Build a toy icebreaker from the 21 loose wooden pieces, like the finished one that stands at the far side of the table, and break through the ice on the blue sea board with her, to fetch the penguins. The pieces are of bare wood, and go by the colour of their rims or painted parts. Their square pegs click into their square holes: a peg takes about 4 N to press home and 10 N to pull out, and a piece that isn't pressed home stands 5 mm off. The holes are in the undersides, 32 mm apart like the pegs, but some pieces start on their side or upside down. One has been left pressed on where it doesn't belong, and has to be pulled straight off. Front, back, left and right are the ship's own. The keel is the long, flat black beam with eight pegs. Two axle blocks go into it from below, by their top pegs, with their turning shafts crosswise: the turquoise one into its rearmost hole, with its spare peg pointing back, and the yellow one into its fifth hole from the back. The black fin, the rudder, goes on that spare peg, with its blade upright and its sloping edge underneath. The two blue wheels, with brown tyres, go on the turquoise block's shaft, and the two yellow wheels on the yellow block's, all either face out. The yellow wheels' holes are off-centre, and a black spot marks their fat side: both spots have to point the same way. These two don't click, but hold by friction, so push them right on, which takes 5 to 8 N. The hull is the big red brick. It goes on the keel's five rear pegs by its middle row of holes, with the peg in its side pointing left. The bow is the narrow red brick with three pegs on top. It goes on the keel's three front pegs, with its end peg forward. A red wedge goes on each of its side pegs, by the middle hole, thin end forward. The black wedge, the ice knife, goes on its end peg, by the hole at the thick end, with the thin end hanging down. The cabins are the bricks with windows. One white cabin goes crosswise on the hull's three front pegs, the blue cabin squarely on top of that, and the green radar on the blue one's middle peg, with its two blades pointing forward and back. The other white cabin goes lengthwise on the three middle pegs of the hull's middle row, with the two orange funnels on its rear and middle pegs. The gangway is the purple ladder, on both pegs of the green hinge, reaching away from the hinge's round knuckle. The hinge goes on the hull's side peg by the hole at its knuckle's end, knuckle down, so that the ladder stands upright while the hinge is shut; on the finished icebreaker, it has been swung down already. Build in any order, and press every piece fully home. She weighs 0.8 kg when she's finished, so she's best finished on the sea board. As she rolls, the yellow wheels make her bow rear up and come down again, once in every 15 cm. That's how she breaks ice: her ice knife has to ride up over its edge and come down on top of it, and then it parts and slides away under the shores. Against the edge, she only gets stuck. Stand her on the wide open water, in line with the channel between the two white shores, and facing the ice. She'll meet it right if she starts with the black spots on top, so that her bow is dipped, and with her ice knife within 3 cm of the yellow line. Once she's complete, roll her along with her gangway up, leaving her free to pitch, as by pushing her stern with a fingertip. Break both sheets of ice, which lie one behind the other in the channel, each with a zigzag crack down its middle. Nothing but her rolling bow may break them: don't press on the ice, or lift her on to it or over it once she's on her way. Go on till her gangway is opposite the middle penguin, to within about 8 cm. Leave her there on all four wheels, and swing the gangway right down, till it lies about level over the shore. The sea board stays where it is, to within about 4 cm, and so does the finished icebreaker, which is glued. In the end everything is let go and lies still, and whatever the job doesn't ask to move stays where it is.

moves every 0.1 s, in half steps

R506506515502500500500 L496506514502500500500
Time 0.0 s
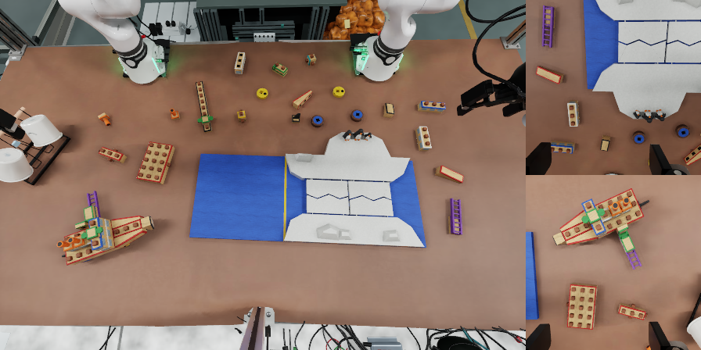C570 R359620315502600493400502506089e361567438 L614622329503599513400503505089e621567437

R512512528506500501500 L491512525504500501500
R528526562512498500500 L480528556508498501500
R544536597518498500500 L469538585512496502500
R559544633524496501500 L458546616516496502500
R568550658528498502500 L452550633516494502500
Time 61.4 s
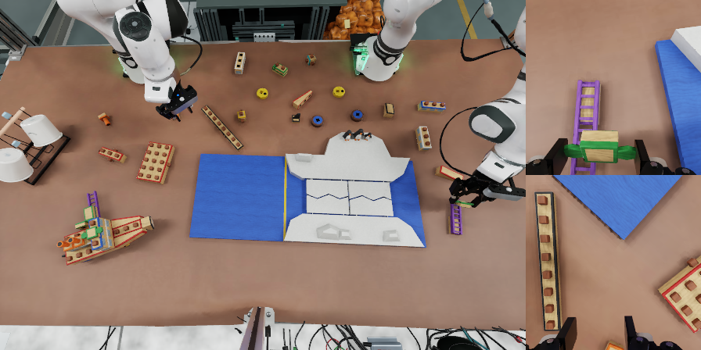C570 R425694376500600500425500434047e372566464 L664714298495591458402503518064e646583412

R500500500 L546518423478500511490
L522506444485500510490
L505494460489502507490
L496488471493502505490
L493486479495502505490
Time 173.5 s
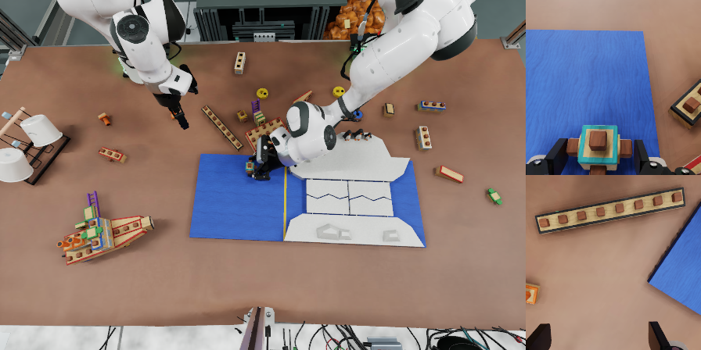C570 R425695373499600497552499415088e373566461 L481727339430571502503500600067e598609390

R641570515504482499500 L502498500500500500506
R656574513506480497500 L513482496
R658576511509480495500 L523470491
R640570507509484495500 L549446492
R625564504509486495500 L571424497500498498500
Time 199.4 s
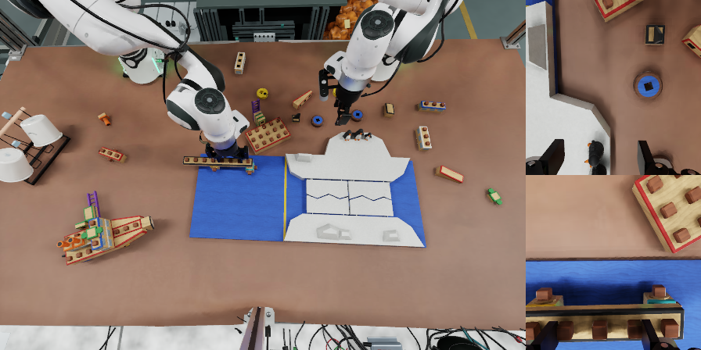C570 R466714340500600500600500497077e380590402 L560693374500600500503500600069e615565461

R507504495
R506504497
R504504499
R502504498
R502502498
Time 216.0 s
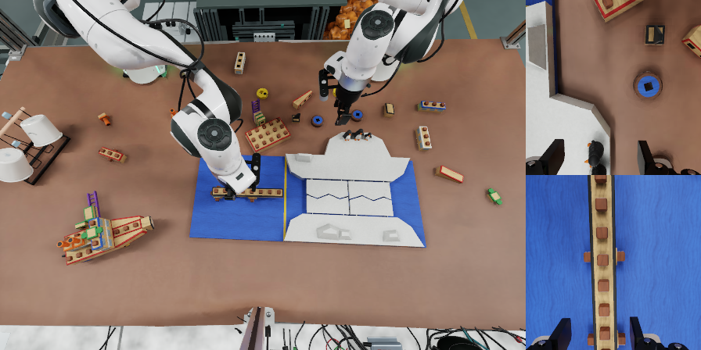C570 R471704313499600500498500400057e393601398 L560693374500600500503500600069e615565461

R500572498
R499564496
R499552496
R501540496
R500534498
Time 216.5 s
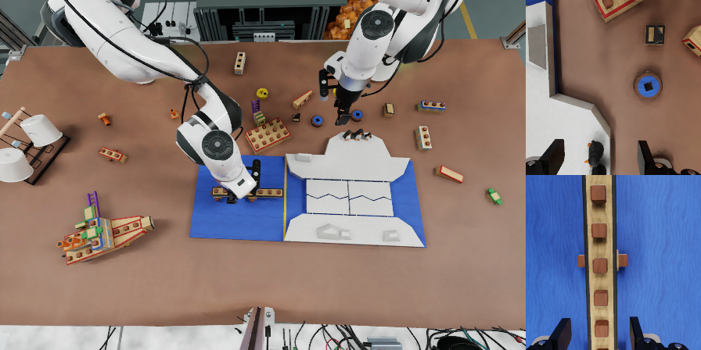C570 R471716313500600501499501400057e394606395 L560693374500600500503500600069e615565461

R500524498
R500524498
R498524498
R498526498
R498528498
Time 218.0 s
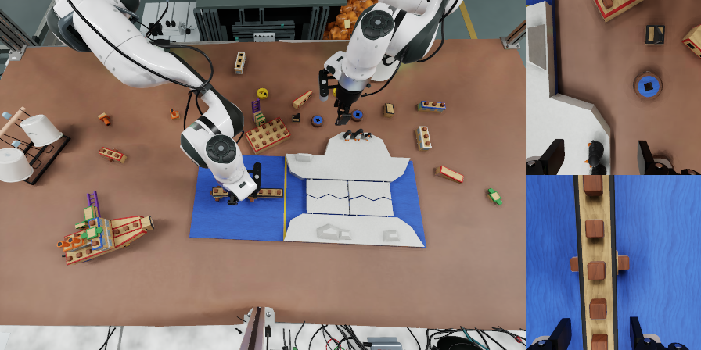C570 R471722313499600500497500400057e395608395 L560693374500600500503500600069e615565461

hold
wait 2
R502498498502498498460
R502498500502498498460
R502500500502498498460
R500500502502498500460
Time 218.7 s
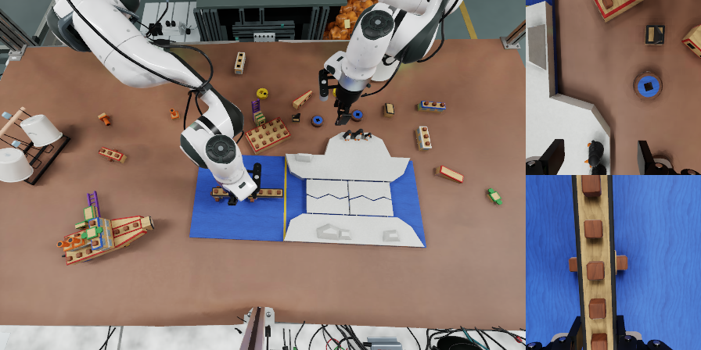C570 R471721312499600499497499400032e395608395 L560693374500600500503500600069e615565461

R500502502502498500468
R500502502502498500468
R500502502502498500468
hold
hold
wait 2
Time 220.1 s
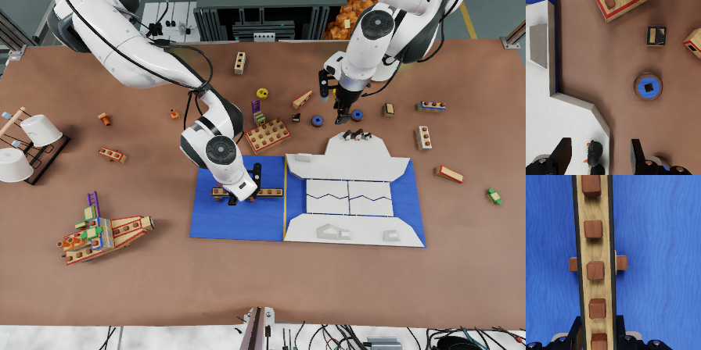C570 R471721312499600501498501400031e395608395 L560693374500600500499500600057e615565461

R491434509500530500490 L487514510501446510500
R482438518500556500490 L482520516502428512500
R474444527500576498490 L478526517502416514500
R465458534498590500490 L478528517504408515500
R456470541498598500490 L480530517504406515500
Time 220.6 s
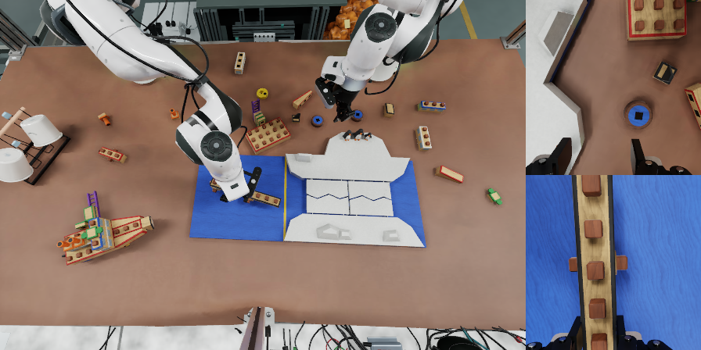C570 R470715314499600502468502405031e394605396 L556695377492600502459495591058e614565461

R452474540498600502490 L482530514506404515500
R455476538496602501490 L484530512508404513500
R455474538496604501490 L486530512510404513500
R457472537494604501490 L486530512512404514500
R457472537494604499490 L486530512515404512500
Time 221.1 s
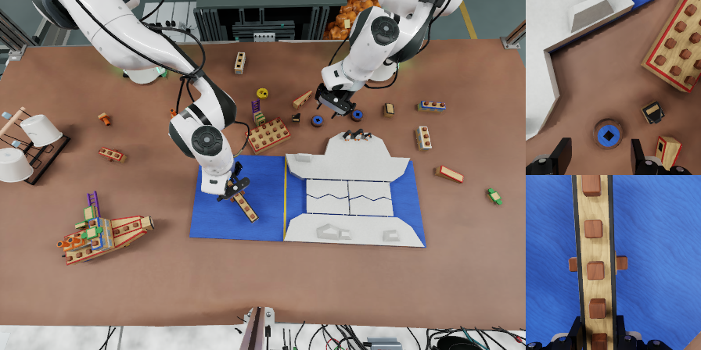C570 R463716321499600504416501446031e393598401 L551699382481598503413482546058e613565461

R455472534494604499490 L486532512517404512500
R457474533494598499490 L487532510520404513500
R458474531494590499490 L487534510520404513500
R465486524494574499490 L487536510525406511500
R471496520492560499490 L486536512525406511500
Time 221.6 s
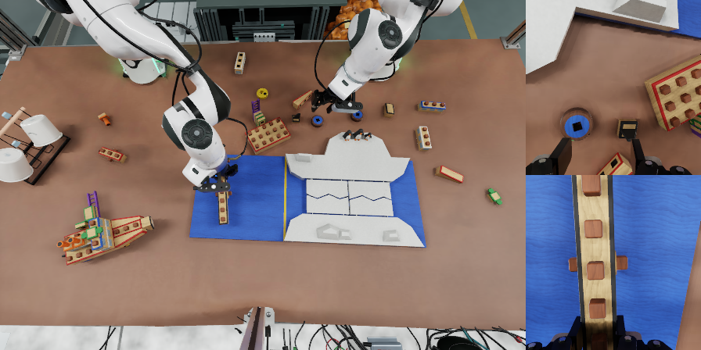C570 R458716325499600505400499491031e393593405 L547702385471596503405471492058e613565461

R478514513492540499490 L486536512529408512500
R485528508494526497490 L486538514529408510500
R490524503494518497490 L488538515533408510500
R492520497494514497490 L488538517533408508500
R495508493494512497490 L487538519535410509500
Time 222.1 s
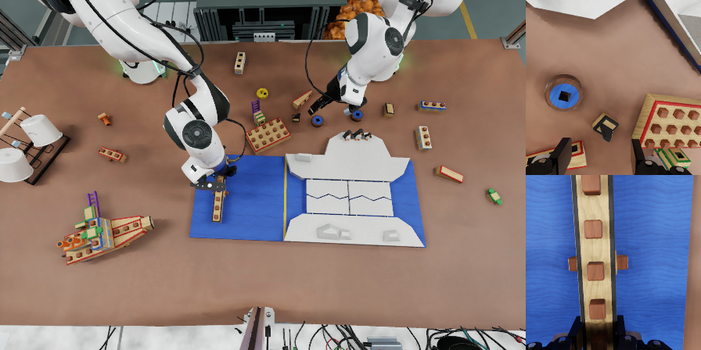C570 R456721328498600505400498504032e393593406 L543707389459591503433473431058e611565458

R493504491494512497490 L489538519537410507500
R493504491494512497490 L491538519539414507500
R493504491494512497490 L493538519539416507500
R493504491494512497490 L496536516536428505500
R493504491494512497490 L500534514532438502500
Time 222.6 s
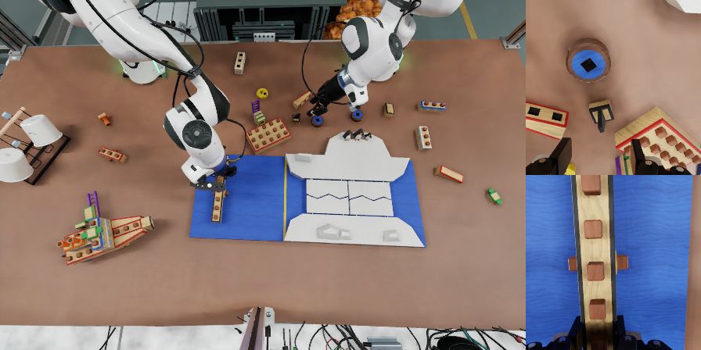C570 R456721328499600504400498505031e394593406 L539710393450587503478491403058e610565454

R493504493494510497490 L503530510524452499500
R493504493494508497490 L505526507518464498500
R493504493494508497490 L508522503511476495500
R491504493494508497490 L508518501505486495500
R491504493494508497490 L508516499503490494500
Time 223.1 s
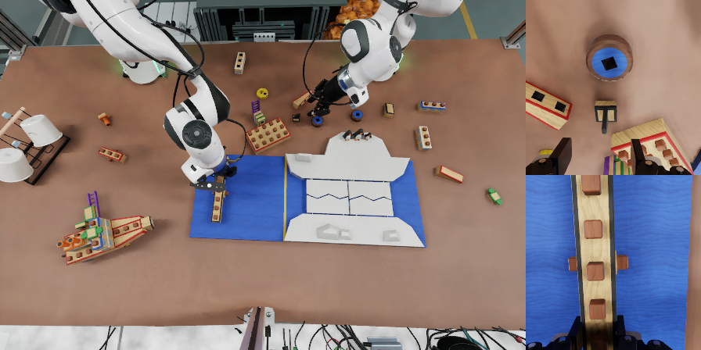C570 R456721328499600504400499506031e394593406 L539712395448585504494500400058e609565452

R491504493494508497490 L508516499501492494500
R491504493494508497490 L508516499501494494500
R491504493494508497490 L506514501501496494500
R491504493494508497490 L504510501
R491504493494508497490 L502506498
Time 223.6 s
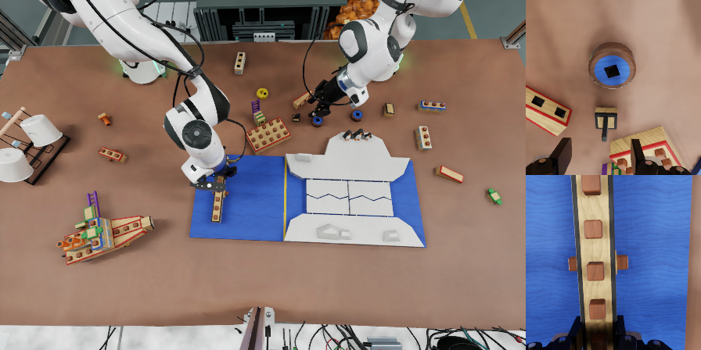C570 R456721328499600504400499506031e394593406 L540714395450587503497501400058e609566451

R491504493494508497490 L500500498
R491504493494508497490 L499498496
R491504493494508497490 L499496496
R491504493494508497490 L499496496
R491504493494508497490 L498498498
R491504493494508497490
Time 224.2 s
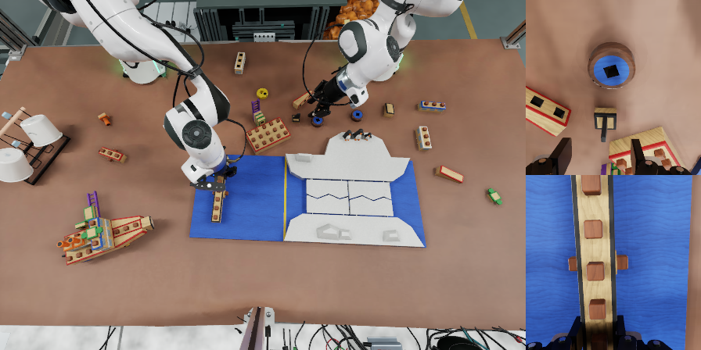C570 R456721328499600504400499506031e394593406 L540714395450587502497501400058e608566450

R491504493494508497490
R491504493494508497490
R491504493494508497490 L496510499
R491504493494508497490 L488520500
R491504493494508497490 L482532502
R491504493494508497490 L473542503498500502500
R491504493494508497490 L471548504
R491504493494508497490 L469552504
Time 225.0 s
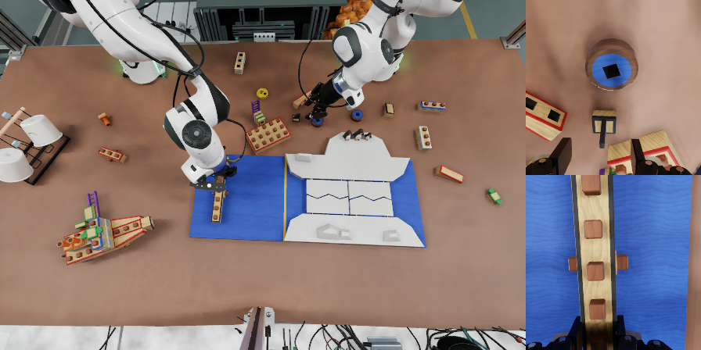C570 R456721328499600504400499506031e394593406 L537718395450587501498500400058e606567443

R491504493494508497490 L471548504
R491504493494508497490 L475542503
R491504493494508497490 L478536501
R491504493494508497490 L482530500
R491504493494508497490 L484528500
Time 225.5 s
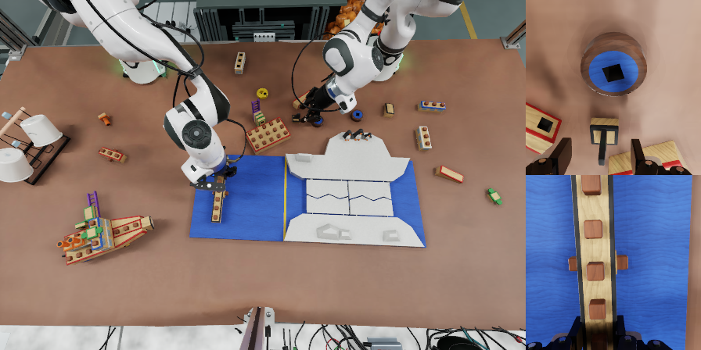C570 R456721328499600504400499506031e394593406 L533725395450586502498501400058e602571432

R491504493494508497490 L484526500
R491504493494508497490 L488520500
R491504493494508497490 L490520499
R491504493494508497490 L492520497
R491504493494508497490 L495518495
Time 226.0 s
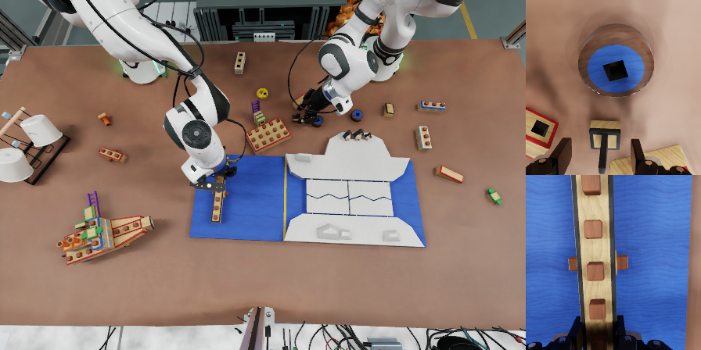C570 R456721328499600504400499506031e394593406 L531728396450586502498501400058e601573428

R491504493494508497490 L495520495
R491504493494508497490 L493522495
R491504493494508497490 L495518495
R491504493494508497490 L497514496
R491504493494508497490 L501510496
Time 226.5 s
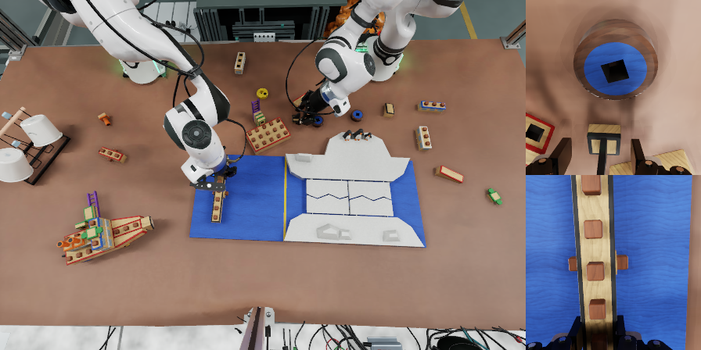C570 R456721328499600504400499506031e394593406 L529730396450586502498502400058e599575425

R491504493494508497490 L503508496
R491504493494506497490 L503506496
R491504493494506497490 L502504498
R491504493494506497490
R491504493494506497490
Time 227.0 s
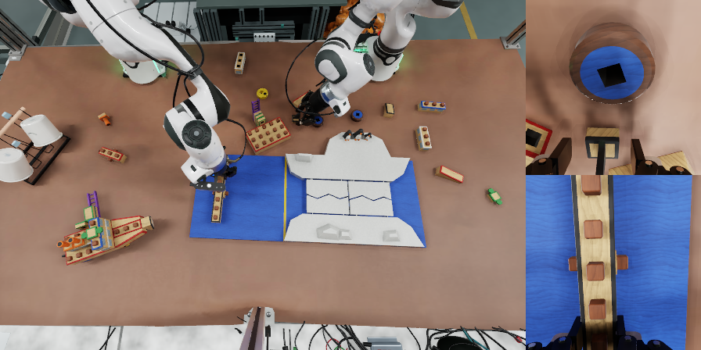C570 R456721328499600504400499506031e394593406 L530731396450587502497500400058e599575425

R491504493494506497490
R491504493494506497490
R491504493494506497490
R491504493494506497490
R491504493494506497490
R491504493494506497490
R491504493494506497490 L500500500500500500460
R491504493494506497490 L500500500500500500460
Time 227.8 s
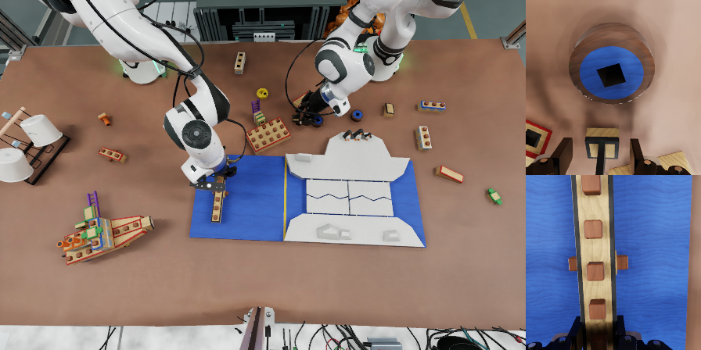C570 R456721328499600504400499506031e394593406 L530731396450587501497500400056e599575425

R491504493494506497490 L500500500500500500460
R491504493494506497490 L500500500500500500461
R491504493494506497490 L500500500500500500469
R491504493494506497490 L500500500500500500469
R491504493494506497490 L500500500500500500469
R491504493494506497490
R491504493494506497490
R491504493494506497490
R491504493494506497490
R491504493494506497490
R491504493494506497490
R491504493494506497490
R491504493494506497490
R491508495494506497490 L500486500
R491512493494506497490 L500470498
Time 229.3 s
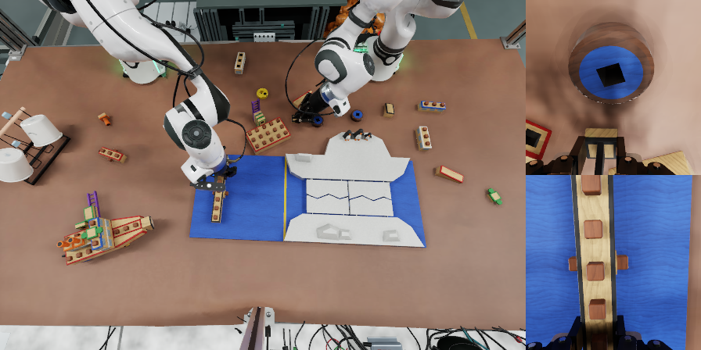C570 R456721328499600504400499506031e394593406 L529731395450587501497500400031e599575425

R491518493494506497490 L486440482500504500490
R491522493494506497490 L474410466500508500490
R491526493494506497490 L454390437500514500490
R491530493494506497490 L440382419498520500490
R491530493494506497490 L426388407500526500490
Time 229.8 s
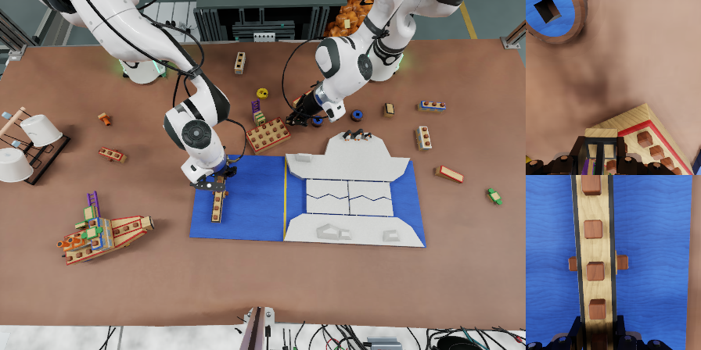C570 R456721328499600504400499506031e394593406 L520718384451587505488499401031e602573429

R491530493494506497490 L419398398502530498490
R491530493494506497490 L412426387504532499490
R491530493494506497490 L407452379506534497490
R491530493494506497490 L399496376506534497490
R491530493494506497490 L389532376508536497490
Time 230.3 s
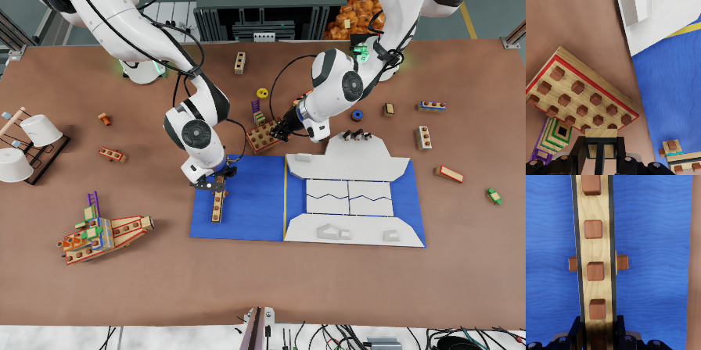C570 R456721328499600504400499506031e394593406 L506703364452587512469496405031e602575423

R491530493494506497490 L389562380508534497490
R491530493494506497490 L390576385510532497490
R491530493494506497490 L406578401508528497490
R491530493494506497490 L421572415507524495490
R491530493494506497490 L447564445505518495490
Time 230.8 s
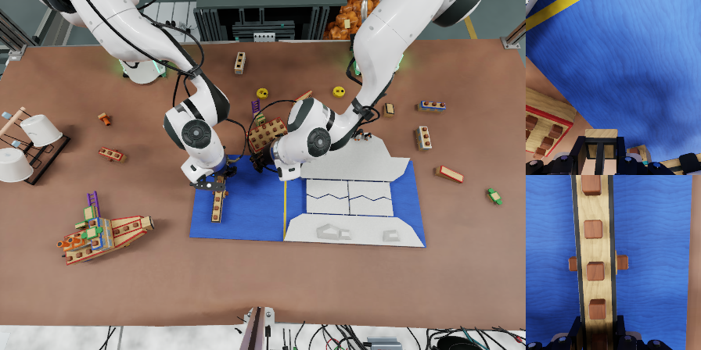C570 R456721328499600504400499506031e394593406 L487716342454586524451498413031e591599400

R491530493494506497490 L468556468503512494490
R491530495494506497490 L486548486503508494490
R491530493494506497490 L498540498503508492490
R491530493494506499490 L506528503501508492490
R491530495496506499490 L508518503501506492490
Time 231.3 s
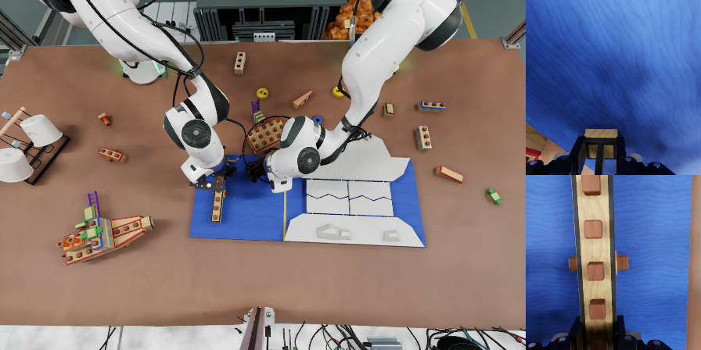C570 R456721328499600504400499506031e394593406 L484726338454585526449499414031e586609395

R491530495496506499490 L507508505501506492490
R491530495496506497490 L507502505499506492490
R491528495496506497490 L507502505499506492490
R491530495496506497490 L507502505499506492490
R491530495496506497490 L507502505499506492490
R491530495496506497490 L507502505499506492490
R491528495496506497490 L507502505501504492490
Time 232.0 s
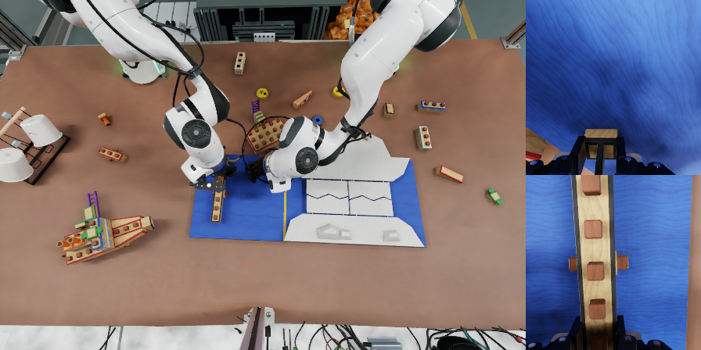C570 R456721328499600504400499506031e394593406 L484726339456586526447498415030e586610395

R491530495496506497490 L507502505503500494490
R491530495496506497490 L506502503
R491528495496506497490 L504502503
R491528495496506497490 L504502503
R491528495496506497490 L504502503
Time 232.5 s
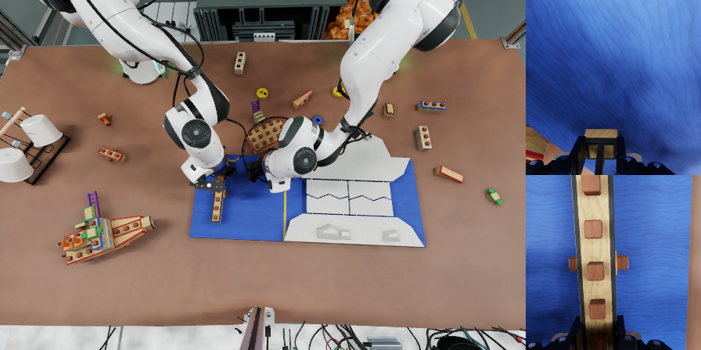C570 R456721328499600504400499506031e394593406 L484726339457586527447500415030e585610395

R491530495496506497490 L502502502
R491528495496506497490 L502502502
R491528495496506497490
R491528495496506497490
R491528495496506497490
R491528495496506497490
R491528495496506497490
R491528495496506497490 L502502502500502500514
R491528495496506497490 L502502502500502500513
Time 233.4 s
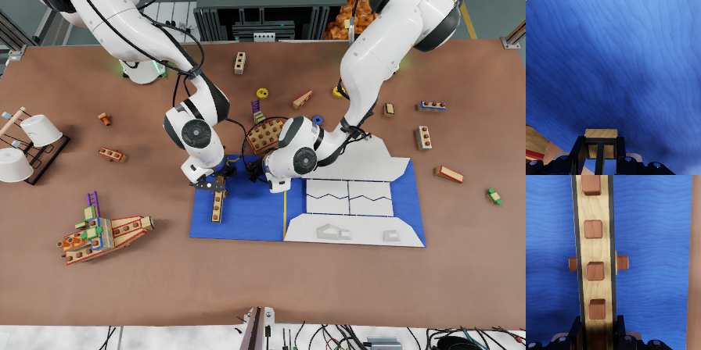C570 R456721328499600504400499506031e394593406 L484726339457586527448501415030e585610395

R491528495496506497490 L502502502500502500513
R491528495496506497490 L500500500500500500507
R491528495496506497490 L494492497
R491528495496506499490 L495486495
R491528495496506499490 L495486495
R491528495496506499490 L495486495
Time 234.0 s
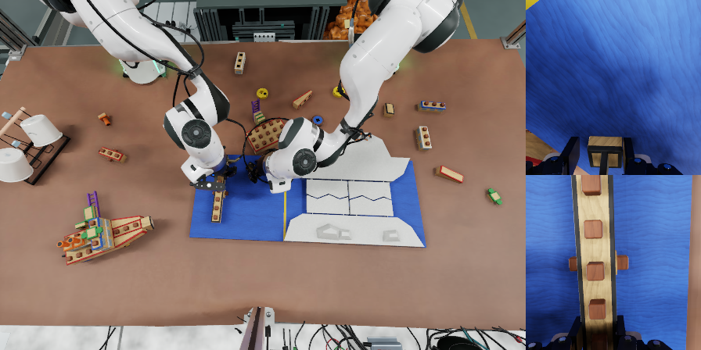C570 R456721328499600504400499506031e394593406 L485728339459587528447502415043e585611395

R491528495496506497490 L494488497
R491528495496506497490 L496490499
R491528495496506497490 L498492502
R491528495496506497490 L497494504
R491528495496506497490 L497496504
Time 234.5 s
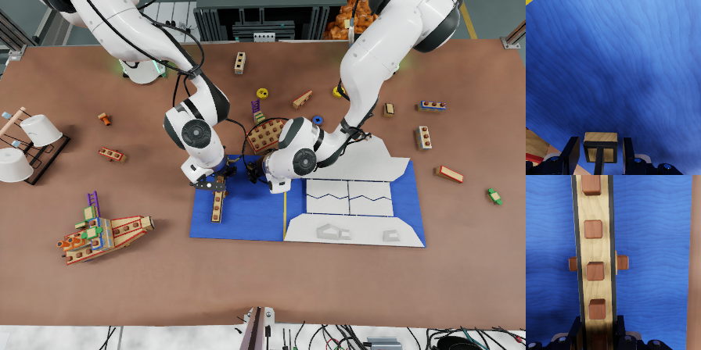C570 R456721328499600504400499506031e394593406 L485727339458587527447501415043e585610395

R491528495496506497490 L504486501
R491528495496506497490 L510478497
R491528495496506497490 L524454489
R491528495496506497490 L538434485
R491528495496506499490 L549424482502500500514
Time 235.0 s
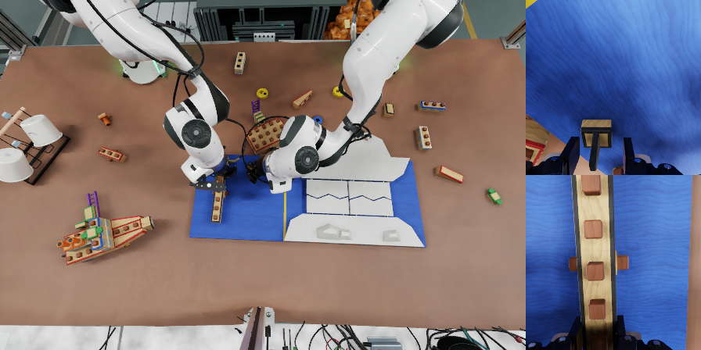C570 R456721328499600504400499506031e394593406 L485721336457587526447499415044e587608396

R491528495496506497490 L553422483504498499514
R491528495496506497490 L548440490504498499513
R491528495496506499490 L538458499
R491528495496506499490 L527480506
R491528495496506499490 L519496511
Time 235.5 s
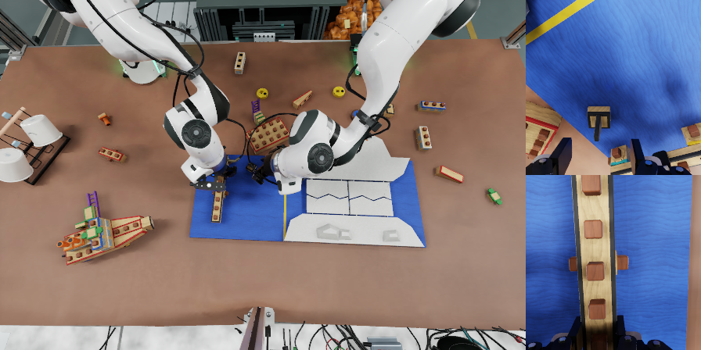C570 R456721328499600504400499506031e394593406 L490710332457587526447499415057e590602397

R491528495496506497490 L515504512
R491528495496506497490 L515506512
R491528495496506497490 L513504510
R491528495496506497490 L511500508
R491528495496506497490 L510498503
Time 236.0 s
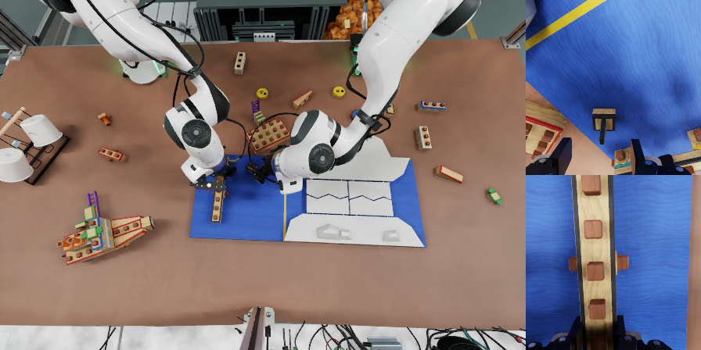C570 R456721328499600504400499506031e394593406 L491711334458587527448501415057e591602397

R491528495496506497490 L508496501
R491528495496506497490 L504496501
R491528495496506497490
R491528495496506497490
R491528495496506499490
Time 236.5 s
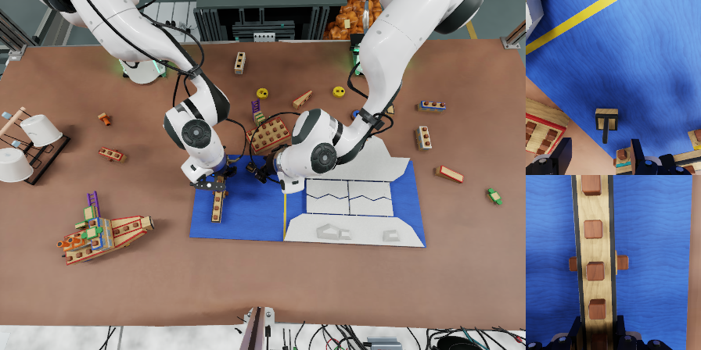C570 R456721328499600504400499506031e394593406 L492710334458587527448501415057e591601398

R491528495496506499490
R491528495496506499490
R491528495496506497490
R491528495496506497490
R491528495496506497490
R491528495496506497490
R491528495496506497490 L489516505
R491528495496506497490 L481530510
R491528495496506497490 L470550516
R491528495496506497490 L462562515
R491528495496506497490 L460564509
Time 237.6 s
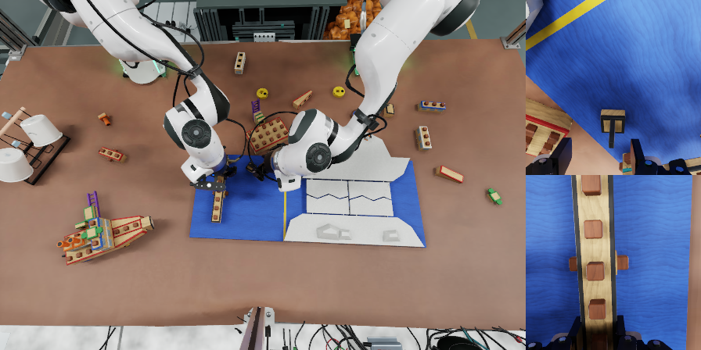C570 R456721328499600504400499506031e394593406 L491713337459586529447502415057e590602398

R491528495496506499490 L463560503
R491528495496506499490 L466552498
R491528495496506499490 L471542492
R491528495496506499490 L471536490
R491528495496506499490 L474528486496498503500
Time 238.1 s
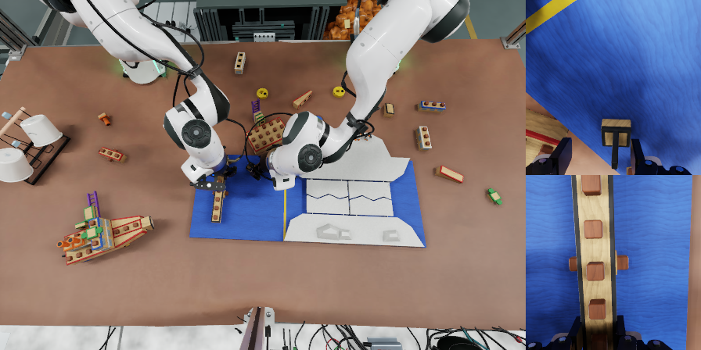C570 R456721328499600504400499506031e394593406 L488722341459586529447503415057e587605397

R491528495496506499490 L474526484496498503500
R491528495496506499490 L474526484496498503500
R491528495496506499490 L474528486
R491528495496506499490 L472530486
R491528495496506499490 L472526484
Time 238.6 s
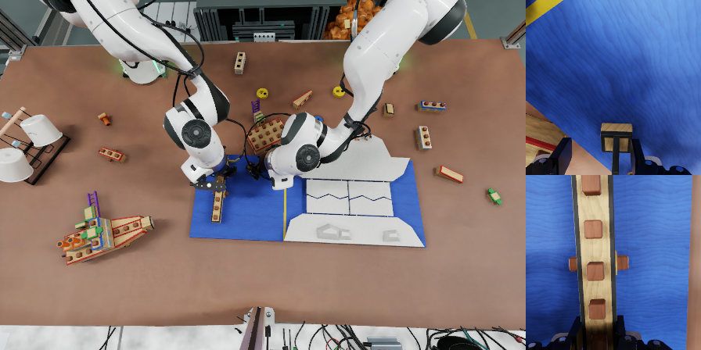C570 R456721328499600504400499506031e394593406 L487724342459586529447503415057e586607396

R491528495496506499490 L474522482
R491528495496506499490 L476516481
R491528495496506499490 L479514479
R491528495496506499490 L478514481
R491528495496506499490 L482514483
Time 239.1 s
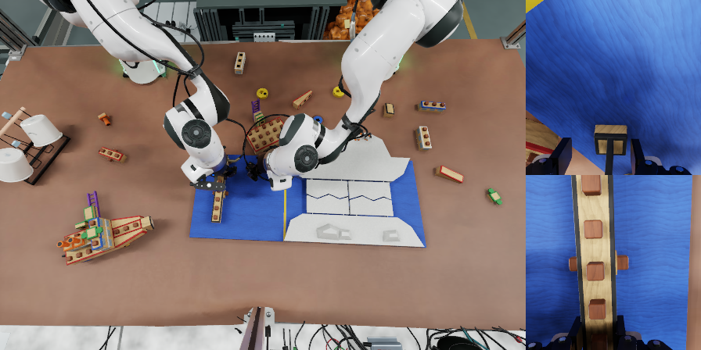C570 R456721328499600504400499506031e394593406 L485725341458586528447502415057e586608396

R491528495496506499490 L485512488
R491528495496506499490 L493506493
R491528495496506499490 L499500496
R491528495496506499490 L502496498
R491528495496506499490 L504494501
